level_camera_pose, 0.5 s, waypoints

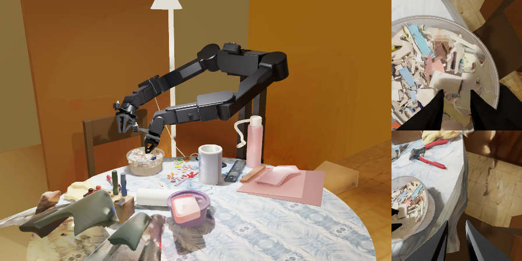R -362 664 1815, -22 70 -68, -87 17 46, 24. L -228 730 1725, -36 93 -2, -6 0 100, 33. Camera 811, 0 34 94, 100 0 0
R410666704478570432413517546024 L443682681464593498494500600033

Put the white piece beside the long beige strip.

L443683681465594498494500600014
